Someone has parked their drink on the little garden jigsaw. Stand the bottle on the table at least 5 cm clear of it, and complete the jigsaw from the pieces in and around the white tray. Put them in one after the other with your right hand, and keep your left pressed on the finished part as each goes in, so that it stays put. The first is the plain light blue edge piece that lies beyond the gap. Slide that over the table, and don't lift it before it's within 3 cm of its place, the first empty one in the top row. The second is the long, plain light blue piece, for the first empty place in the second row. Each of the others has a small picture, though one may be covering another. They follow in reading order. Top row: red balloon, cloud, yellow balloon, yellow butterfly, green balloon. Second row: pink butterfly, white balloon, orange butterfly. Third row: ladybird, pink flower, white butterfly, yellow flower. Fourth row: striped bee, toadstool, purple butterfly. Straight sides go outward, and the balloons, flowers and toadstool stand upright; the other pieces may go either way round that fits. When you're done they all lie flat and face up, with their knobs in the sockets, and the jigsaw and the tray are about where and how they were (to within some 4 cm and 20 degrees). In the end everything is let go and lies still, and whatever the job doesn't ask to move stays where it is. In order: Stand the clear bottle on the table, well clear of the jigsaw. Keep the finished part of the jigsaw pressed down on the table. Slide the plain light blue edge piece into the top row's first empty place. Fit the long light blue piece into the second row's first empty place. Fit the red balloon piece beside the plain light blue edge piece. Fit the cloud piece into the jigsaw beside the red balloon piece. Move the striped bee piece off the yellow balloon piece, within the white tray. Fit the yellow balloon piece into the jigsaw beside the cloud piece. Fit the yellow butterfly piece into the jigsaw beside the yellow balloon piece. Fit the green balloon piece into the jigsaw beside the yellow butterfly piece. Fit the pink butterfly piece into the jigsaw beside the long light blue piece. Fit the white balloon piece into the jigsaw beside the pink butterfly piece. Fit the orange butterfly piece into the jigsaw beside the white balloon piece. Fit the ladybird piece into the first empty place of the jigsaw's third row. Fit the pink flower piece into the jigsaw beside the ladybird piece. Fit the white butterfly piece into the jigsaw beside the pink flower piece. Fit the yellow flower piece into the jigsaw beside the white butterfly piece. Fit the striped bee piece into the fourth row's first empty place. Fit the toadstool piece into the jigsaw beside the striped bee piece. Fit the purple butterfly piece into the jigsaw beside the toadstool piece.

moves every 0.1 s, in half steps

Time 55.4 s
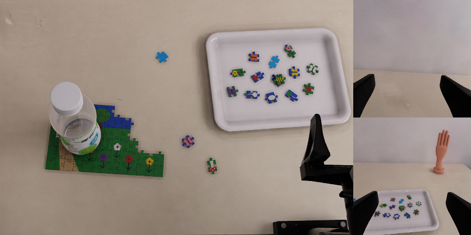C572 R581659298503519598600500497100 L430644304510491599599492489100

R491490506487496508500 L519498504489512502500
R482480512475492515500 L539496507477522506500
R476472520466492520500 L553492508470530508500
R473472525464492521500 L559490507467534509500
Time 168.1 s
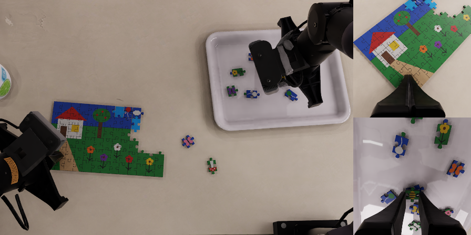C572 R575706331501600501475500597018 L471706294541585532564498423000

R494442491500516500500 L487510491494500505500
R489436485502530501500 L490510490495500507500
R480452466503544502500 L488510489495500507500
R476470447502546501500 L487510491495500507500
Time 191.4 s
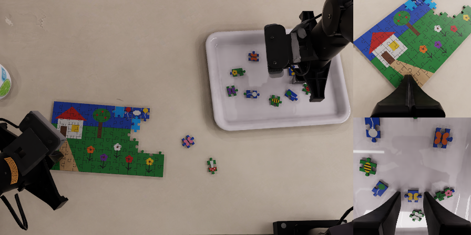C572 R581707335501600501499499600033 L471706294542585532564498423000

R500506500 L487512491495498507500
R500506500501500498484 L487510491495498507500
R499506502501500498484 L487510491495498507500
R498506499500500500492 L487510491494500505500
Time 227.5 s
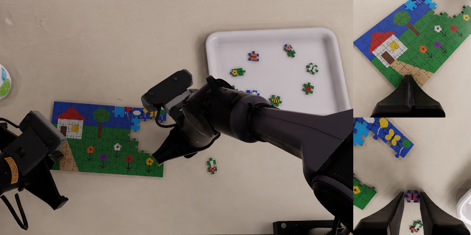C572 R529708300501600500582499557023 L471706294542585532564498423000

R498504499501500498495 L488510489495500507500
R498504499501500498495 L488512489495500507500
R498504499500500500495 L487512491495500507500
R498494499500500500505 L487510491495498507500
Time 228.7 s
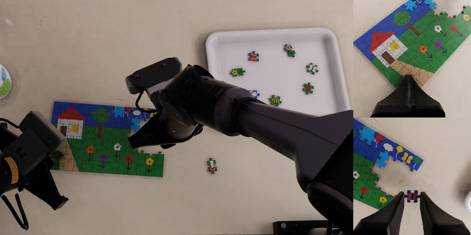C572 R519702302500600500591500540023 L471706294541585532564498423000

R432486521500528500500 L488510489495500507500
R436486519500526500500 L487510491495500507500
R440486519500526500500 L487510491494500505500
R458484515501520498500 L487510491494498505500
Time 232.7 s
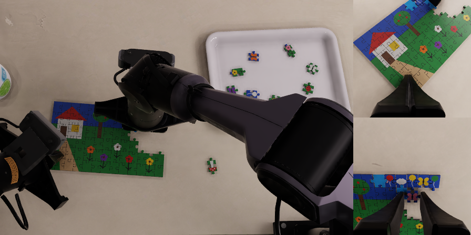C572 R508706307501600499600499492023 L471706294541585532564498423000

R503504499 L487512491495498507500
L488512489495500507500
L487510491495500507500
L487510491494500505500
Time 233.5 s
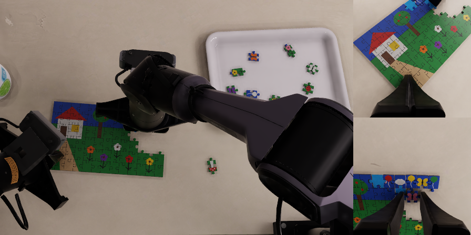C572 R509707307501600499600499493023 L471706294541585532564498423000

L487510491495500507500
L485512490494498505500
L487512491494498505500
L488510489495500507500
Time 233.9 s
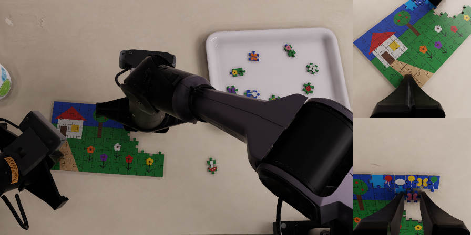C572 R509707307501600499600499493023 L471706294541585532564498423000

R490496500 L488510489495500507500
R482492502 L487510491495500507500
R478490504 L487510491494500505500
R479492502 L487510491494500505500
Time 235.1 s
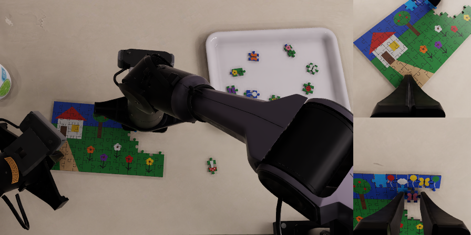C572 R508706307501600499600499493023 L471706294541585532564498423000

L488510489494500505500
L488512489494500505500
L488512489495500507500
L487510491495500507500
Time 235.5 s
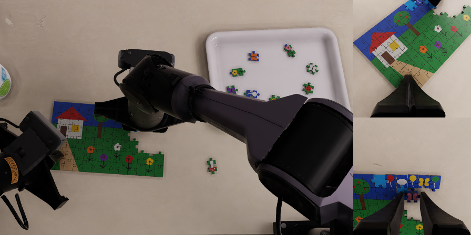C572 R508707307500600499600500493023 L471706294541585532564498423000

L487510491495498507500
L487510491494498505500
L487510491494500505500
L488510489494500505500
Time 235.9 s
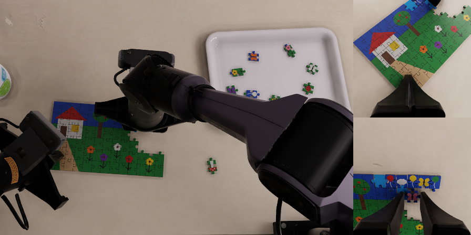C572 R508707307500600499600500493023 L471706294541585532564498423000

L488510489495500507500
L488512489495500507500
L487512491495500507500
L487510491494500505500
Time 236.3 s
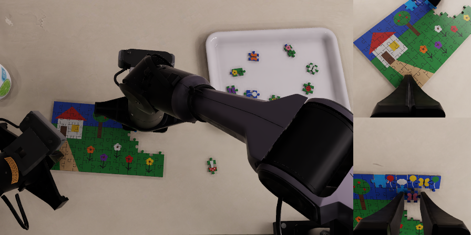C572 R508707307500600499600500493023 L471706294541585532564498423000

L487510491494498505500
R500502500498500499514 L488510489495500507500
R500502500498500499506 L488510489495500507500
L487510491495498507500
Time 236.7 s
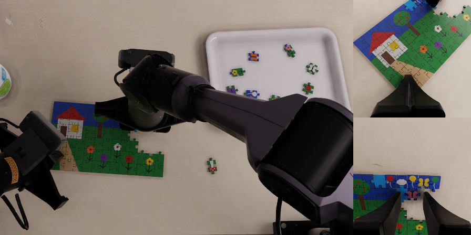C572 R508707307501600499600499493031 L471706294541585532564498423000

L487510491494498505500
L487512491494500505500
L488512489494500505500
R497498501 L488510489495500507500
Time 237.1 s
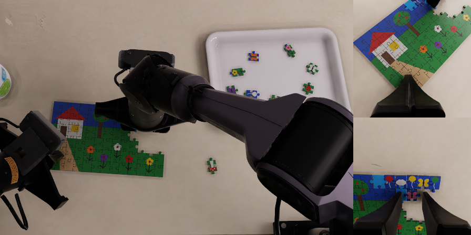C572 R508707307501600499600499493029 L471706294542585532564498423000

R497482501 L488510489495500507500
R497466501 L487510491495500507500
R508444503500518500500 L487510491495500507500
R517426507502534501500 L487510491494498505500
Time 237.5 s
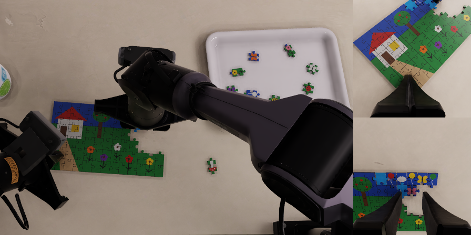C572 R509703307501600498599498490029 L471706294541585532564498423000

R537442513502548501494 L487510491494500505500
R553466518502552501494 L488510489495500507500
R567486520502552501500 L488512489495500507500
R575496518501550498500 L487512491495500507500
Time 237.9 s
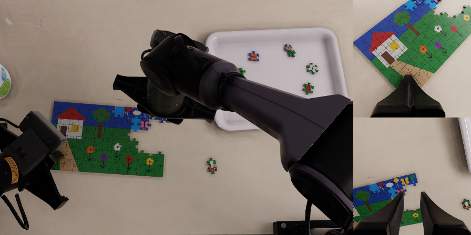C572 R517697310501600498593498462024 L471706294541585532564498423000

R574498520503550499500 L487510491494500505500
R570496522503550499500 L487510491494500505500
R572496523504550501500 L488510489495500507500
R572496523503550499500 L488510489495500507500
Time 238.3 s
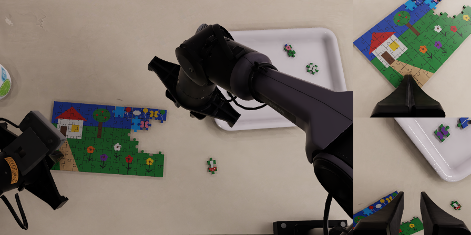C572 R528697314501600497578498437024 L471706294541585532564498423000

R572496523503550499500 L487510491495498507500
R573496521503550499500 L487510491494498505500
R573496521504550501500 L487512491494498505500
R573496521504550501500 L488512489495500507500
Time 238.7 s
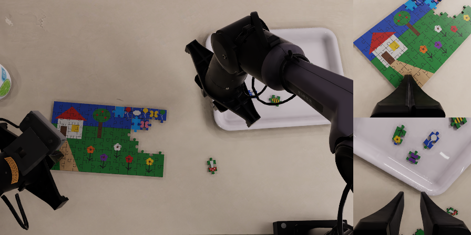C572 R539697318500600497556498417024 L471706294541585532564498423000

R571496520503550499500 L488510489495500507500
R572496519503548499500 L487510491495500507500
R571496517503548499500 L487510491494500505500
R565496516503544499500 L487510491494500505500
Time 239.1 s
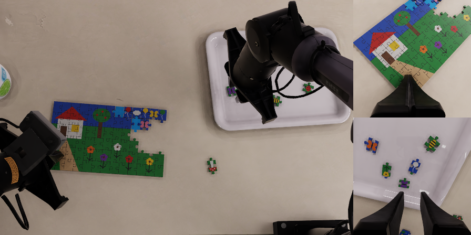C572 R550697321499600498531498405024 L471706294541585532564498423000

R548496511502534497500 L488510489494500505500
R536506508502532497500 L488510489495500507500
R527514504501530498500 L488512489495500507500
R523518502503530499500 L487512491495500507500
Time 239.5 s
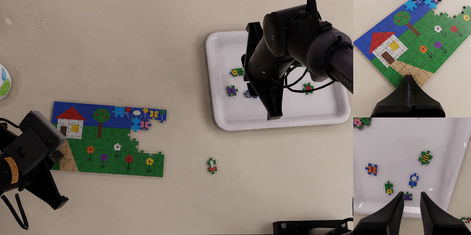C572 R555698324499600499513500401024 L471706294541585532564498423000

R518516498501520498500 L487510491495500507500
R511520495498516499500 L487510491495498507500
R506522495498514499500 L487510491495500507500
R506524495498516499500 L487510491495500507500
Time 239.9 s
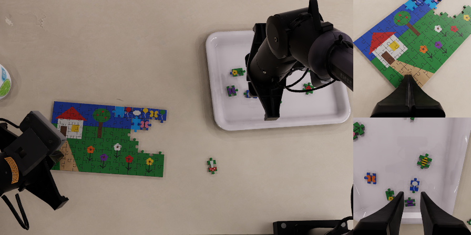C572 R556700324499600500504500400024 L471706294541585532564498423000

R506524492498518499500 L488510489494500505500
R505524493498518499500 L488510489494500505500
R506518492498514499500 L488510489494500505500
R506512492498508499500 L488512489495500507500
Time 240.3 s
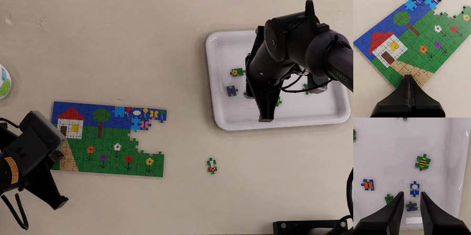C572 R556702325499600500496500400024 L471706294541585532564498423000

R503508492 L485512490495500507500
R504506491 L487510491495500507500
R503506492 L487510491495500507500
R503506492 L488510489495500507500
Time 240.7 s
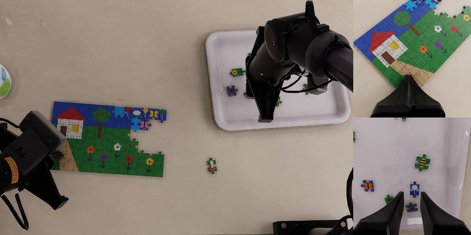C572 R557703324499600500495500400024 L471706294541585532564498423000

R503506492 L487510491495500507500
R503504495 L487510491494500505500
L487512491494498505500
L488512489494500505500
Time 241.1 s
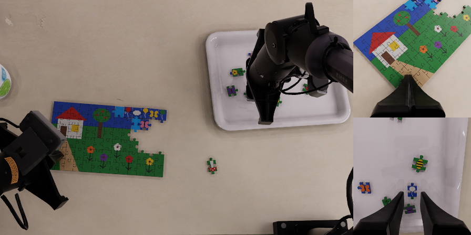C572 R557703323499600500494500400024 L471706294542585532564498423000

L488510489495500507500
L487510491495500507500
L487510491495500507500
L487510491495498507500
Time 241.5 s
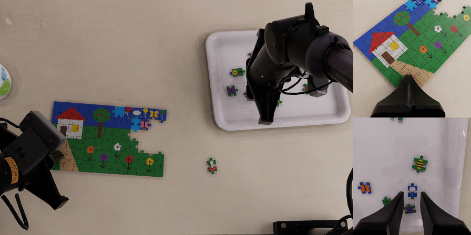C572 R557703324499600500494500400024 L471706294541585532564498423000

R497508501 L487510491495500507500
R496516499 L487510491495500507500
R496520499 L488512489494500505500
R496520499 L488512489494500505500
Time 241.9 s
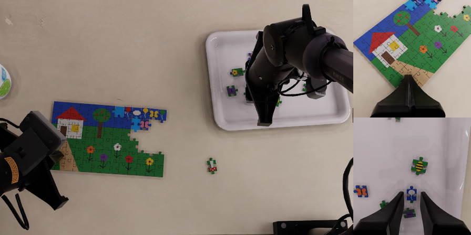C572 R557706323499600500494499400024 L471706294541585532564498423000

R496516499 L488510489494500505500
R497514501 L488510489495500507500
R496508499 L487510491495500507500
R496506499 L487510491495500507500
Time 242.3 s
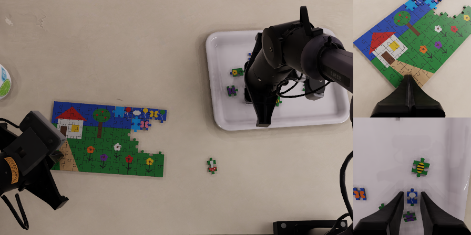C572 R557707324499600500494500400024 L471706294541585532564498423000

R497506498500498500485 L487510491495500507500
R497506498500498500485 L488510489495500507500
R496506499500498500494 L487512491495500507500
R496506502 L485512490494500505500
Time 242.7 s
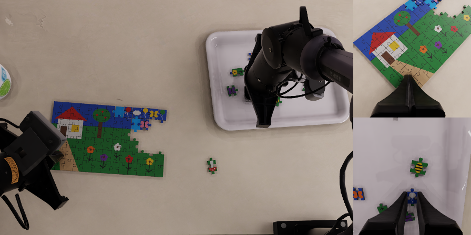C572 R557707323499600499494499400013 L471706294541585532564498423000

R497504501 L487510491494498505500
R499504502 L488510489494500505500
R499496502500500500504 L488510489495500507500
R499488502 L487510491495498507500
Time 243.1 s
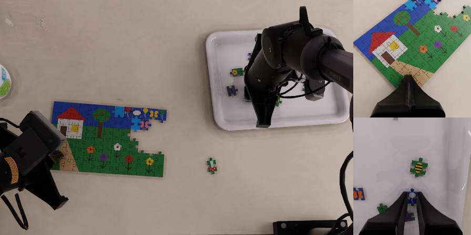C572 R557707323499600499494499400013 L471706294541585532564498423000

R499470502 L487510491495500507500
R499452502 L487510491494498505500
R488436499501484498500 L487512491494500505500
R478424500503468499500 L486512488494500505500
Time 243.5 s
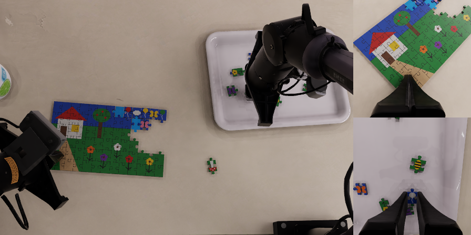C572 R556703323500600499497499400013 L471706294541585532564498423000

R459440493503456499500 L488510489495500507500
R444458486502452501500 L488510489495500507500
R433472480502450501500 L487510491495500507500
R429476480502452501500 L487510491494498505500
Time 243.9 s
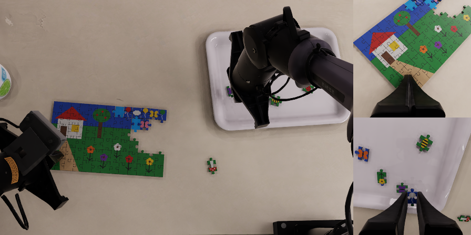C572 R548700320500600499524499403013 L471706294541585532564498423000

R426476480502452501500 L487510491494498505500
R424476479502454501500 L488512489495500507500
R423478478499454502500 L488512489495500507500
R424482476499454502500 L487510491495500507500
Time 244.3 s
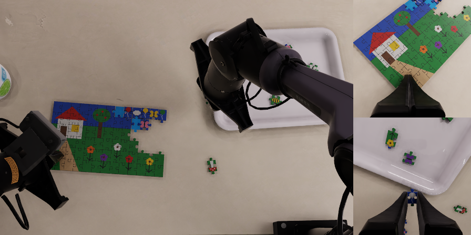C572 R536698317500600501549500413013 L471706294541585532564498423000

R425484475497452501500 L487510491494500505500
R427484476497452501500 L487510491494500505500
R427484476497452501500 L488510489494500505500
R427484476497454501500 L488510489495500507500
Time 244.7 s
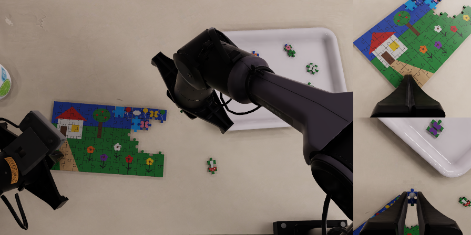C572 R524699313500600500571500430013 L471706294542585532564498423000

R426482473497454501500 L488510489495500507500
R426482473497454501500 L485512490495500507500
R426482473500454500500 L485512490495498507500
R431482474500454500500 L487510491495498507500
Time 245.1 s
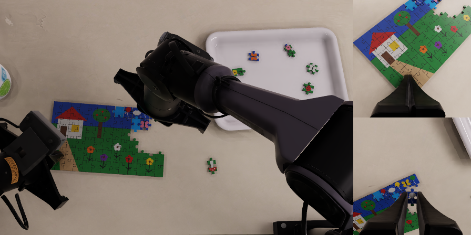C572 R513699309501600500587500451013 L471706294541585532564498423000

R452482481497468501500 L487510491495500507500
R466494486497466501500 L487510491494500505500
R475506490498464499500 L488510489494500505500
R480504491498472499500 L488510489494500505500
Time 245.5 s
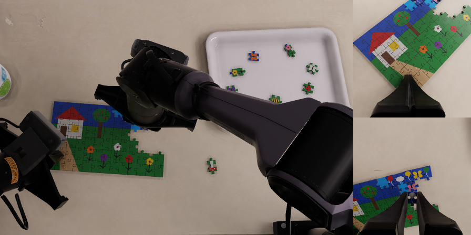C572 R508701307502600499595498468013 L471706294541585532564498423000

R488504496499474502500 L488512489495500507500
R492502502501476503500 L485512490495498507500
R497502505502476504500 L487510491495498507500
R502504501501480503500 L487510491494498505500
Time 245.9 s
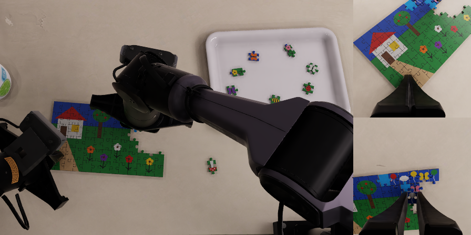C572 R507704307502600500598498482013 L471706294541585532564498423000

R503502499499486502500 L487510491494500505500
R506500502499488502500 L488510489494500505500
R509500504499488502500 L488510489495500507500
R512500504499488502500 L486512488495500507500
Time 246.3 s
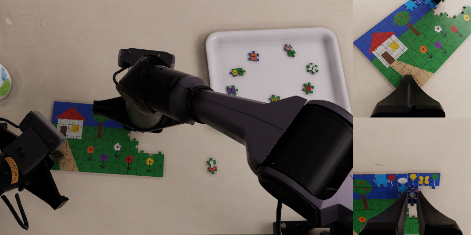C572 R508706307502600500600498491013 L471706294541585532564498423000

R509498504497490501500 L485512490495500507500
R506492502 L487510491494500505500
R502490501 L487510491494500505500
R500488500 L488510489495500507500
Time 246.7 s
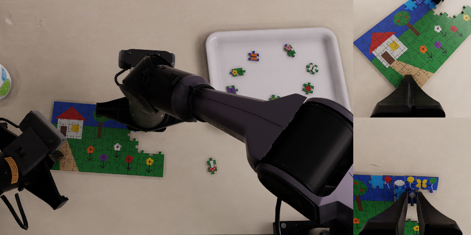C572 R509707307502600500600498495013 L471706294542585532564498423000

R500486500 L488510489495500507500
R500486500 L485512490495498507500
R500488500 L485512490494498505500
R499488502 L487512491494498505500
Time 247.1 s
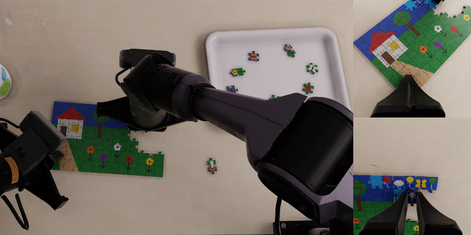C572 R509707307502600499600498494013 L471706294541585532564498423000

R497488501 L488510489495500507500
R496490502 L488510489495500507500
R496492502 L487510491495500507500
R496494502 L487510491494500505500
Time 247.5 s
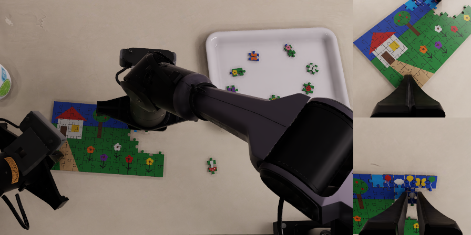C572 R509706307502600499600498494013 L471706294541585532564498423000

L487510491494500505500
L488510489494500505500
L488512489495500507500
L488512489495500507500
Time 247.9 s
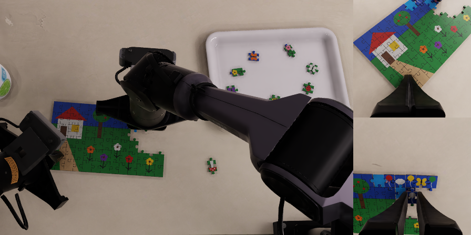C572 R509705307501600499600499494013 L471706294541585532564498423000

R506504499 L487510491495500507500
R512506501 L487510491495498507500
R514506500 L487510491495498507500
R518510498 L487510491495500507500
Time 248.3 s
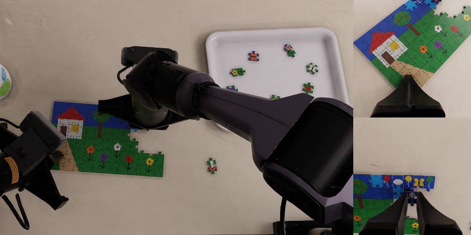C572 R510705308502600499600498494013 L471706294541585532564498423000

R519512496 L487510491494500505500
R515512496 L488510489494500505500
R509510497 L488510489494500505500
R507508497 L488512489495500507500
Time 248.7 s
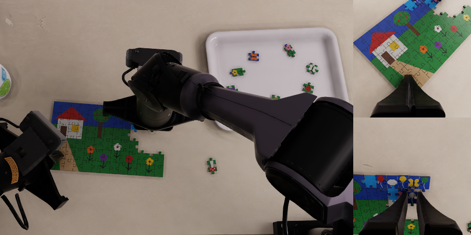C572 R512706307502600499600498494013 L471706294541585532564498423000

R504506498 L485512490495498507500
R504506498 L487510491495498507500
R504506498 L487510491494500505500
R504506498 L487510491494500505500
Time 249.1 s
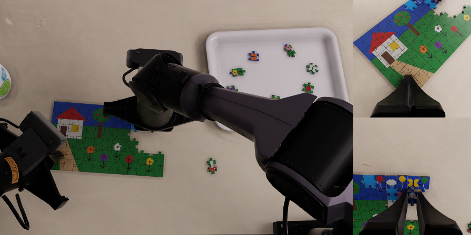C572 R512706307502600499600498494013 L471706294541585532564498423000

R503504499 L488510489494500505500
L488510489495500507500
L488512489495498507500
L485512490495498507500
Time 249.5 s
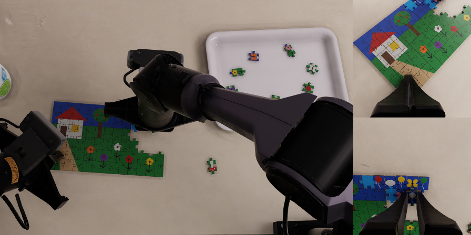C572 R512707307501600499600498494013 L471706294541585532564498423000

L487510491494500505500
L487510491494500505500
L488510489494500505500
L488510489495500507500
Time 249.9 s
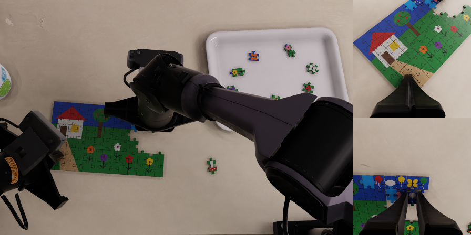C572 R512707307501600499600498494013 L471706294541585532564498423000

L488510489495500507500
R501500498500500500514 L487510491495500507500
R501500498500500500506 L485512490494498505500
L485512490494498505500
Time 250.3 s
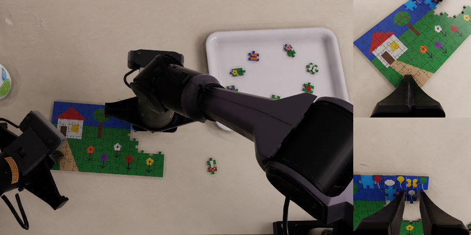C572 R512707307502600499600498494021 L471706294541585532564498423000

L488510489495500507500
L488510489495500507500
L487510491495500507500
L485512490494500505500
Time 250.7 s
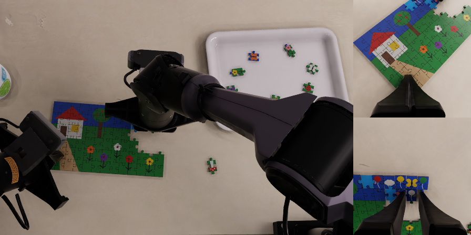C572 R513707307502600499600498494019 L471706294541585532564498423000

R500484500 L487512491494500505500
R499468502 L488510489494500505500
R513448509500500500509 L488510489495500507500
R526432518500502500509 L488510489495500507500
